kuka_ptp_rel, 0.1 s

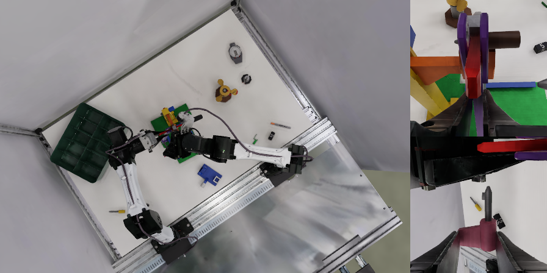R joints 47 97 93 -31 -1 69, 307 80 291, 56 61 -56, -9 -63 -77, 34. L joints -12 115 98 -52 77 68, 382 60 218, -13 -97 -21, -99 13 -1, 9. Camera 205 -15 1425, 6 -4 -100, -56 -83 0

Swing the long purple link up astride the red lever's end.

R: GRIP(0.0)
L: PTP_REL {A1 0.31, A2 0.05, A3 -0.42, A4 0.33, A5 0.89, A6 0.13}
L: GRIP(0.0)
